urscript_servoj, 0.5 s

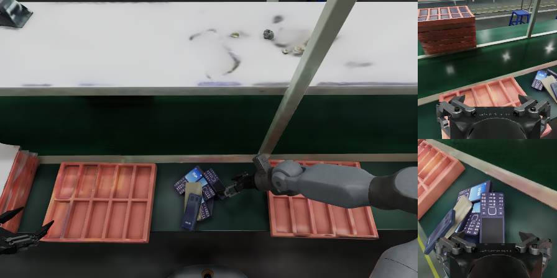R joints -152 -51 70 95 109 -11 -13, 451 -63 60, 14 63 -76, 64 -64 -42, 102. L joints 142 -53 -113 -121 -52 35 52, 295 467 319, 75 -30 -59, -36 -93 2, 102. Camera 155 3 1024, 47 -1 -88, -1 -100 1
servoj([-2.6490, -0.8922, 1.2190, 1.6508, 1.9078, -0.1953, -0.2293]) # right
rq_move(0) # right
servoj([2.4809, -0.9312, -1.9640, -2.1137, -0.9068, 0.6136, 0.9111]) # left
rq_move(0) # left

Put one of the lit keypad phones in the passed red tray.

servoj([-2.6532, -0.8958, 1.2167, 1.6455, 1.9089, -0.1962, -0.2283]) # right
